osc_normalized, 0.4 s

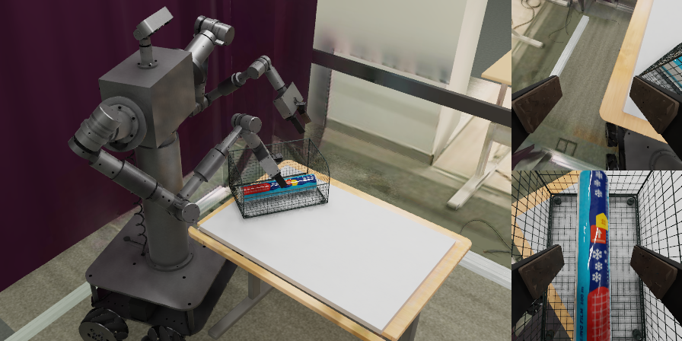R 365 133 89, 40 29 -87, 60 -80 1, 78. L 373 432 148, 58 -1 -81, 0 -100 1, 78. Camera 857 -1477 1270, -28 78 -56, 94 34 0

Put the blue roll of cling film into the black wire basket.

[0.024, -0.008, 0.565, 0.002, -0.004, 0.002, -1.00, 0.000, 0.000, 0.000, 0.000, 0.000, 0.000, -1.00]
